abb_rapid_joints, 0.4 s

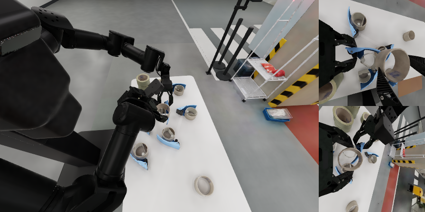R joints -37 -20 49 -112 -102 54 -81, 458 45 194, 60 24 -76, 37 -93 0, 82. L joints -51 46 -63 -98 4 41 -68, 478 147 107, 1 -40 -92, -100 0 -1, 41. Camera 403 -301 717, 5 60 -80, 100 -7 0
T_ROB_R: MoveAbsJ [-37.2,-19.7,49.4,-112.2,-102.3,53.9,-80.6], vmax, fine, tool0;
T_ROB_R: g_MoveTo 82.3;
T_ROB_L: MoveAbsJ [-50.7,45.6,-63.2,-98.3,4.1,41.2,-67.6], vmax, fine, tool0;
T_ROB_L: g_MoveTo 40.9;

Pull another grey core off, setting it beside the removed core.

T_ROB_R: MoveAbsJ [-31.0,-34.2,42.8,-115.8,-98.2,51.7,-69.9], vmax, fine, tool0;
T_ROB_R: g_MoveTo 40.9;
T_ROB_L: MoveAbsJ [-49.3,48.0,-64.4,-82.4,2.3,17.5,-70.4], vmax, fine, tool0;
T_ROB_L: g_MoveTo 0.0;
